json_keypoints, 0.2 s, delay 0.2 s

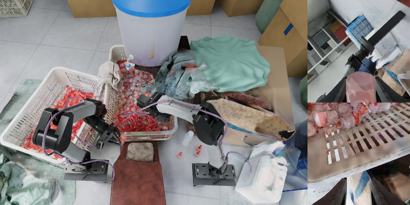R 275 -88 460, 36 -41 -84, 88 -16 45, 26. L 97 149 494, -48 -78 -39, 68 -5 -73, 29. Camera -164 -1 1324, 50 0 -86, 3 -100 2
{"right": {"points": [232.0, -38.8, 560.9, 255.2, -84.1, 449.9, 295.2, -91.2, 470.4]}, "left": {"points": [154.8, 242.8, 540.9, 113.6, 147.7, 475.7, 80.2, 150.1, 511.5]}}

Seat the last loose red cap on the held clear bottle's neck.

{"right": {"points": [246.9, 6.8, 534.0, 271.9, -50.9, 429.3, 313.2, -45.9, 446.1]}, "left": {"points": [152.8, 243.7, 543.2, 102.1, 148.6, 489.6, 88.6, 149.5, 504.4]}}
